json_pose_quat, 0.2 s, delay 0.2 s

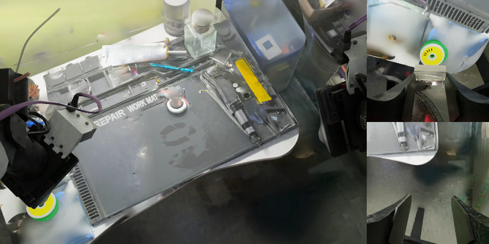R 284 -239 177, 55 15 -82, 26 -97 0, 59. L 264 263 88, 7 -7 -99, -75 -66 -1, 41. Camera 53 35 806, 39 -4 -92, -11 -99 0
{"right": {"position": [0.284, -0.239, 0.177], "rotation": [0.040, -0.946, -0.124, -0.296], "gripper": 0.059}, "left": {"position": [0.264, 0.263, 0.088], "rotation": [0.017, 0.909, -0.413, 0.049], "gripper": 0.041}}

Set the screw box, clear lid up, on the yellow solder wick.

{"right": {"position": [0.285, -0.239, 0.176], "rotation": [0.040, -0.946, -0.124, -0.297], "gripper": 0.060}, "left": {"position": [0.255, 0.265, 0.080], "rotation": [0.021, 0.907, -0.419, 0.033], "gripper": 0.031}}
